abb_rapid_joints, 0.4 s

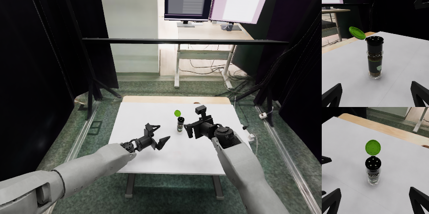R joints -9 -15 17 99 -11 -43 11, 663 -92 176, 77 39 -50, 46 -89 0, 88. L joints 45 38 -84 -68 61 -28 17, 672 54 87, 58 -81 -7, -81 -58 0, 88. Torso joints -415. Base. Camera 159 59 782, 71 1 -70, 1 -100 0
T_ROB_R: MoveAbsJ [-8.9,-15.0,17.3,99.1,-11.3,-42.6,10.5], vmax, fine, tool0;
T_ROB_R: g_MoveTo 88.2;
T_ROB_L: MoveAbsJ [45.0,37.9,-83.6,-68.4,61.3,-28.2,17.3], vmax, fine, tool0;
T_ROB_L: g_MoveTo 88.1;
Set_torso [-415.0];
Set_base [0.0,0.0,0.0];

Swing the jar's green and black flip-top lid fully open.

T_ROB_R: g_MoveTo 90.0;
T_ROB_L: MoveAbsJ [45.4,37.9,-83.5,-68.4,61.3,-28.2,17.0], vmax, fine, tool0;
T_ROB_L: g_MoveTo 90.0;
Set_base [-0.2,0.0,0.0];
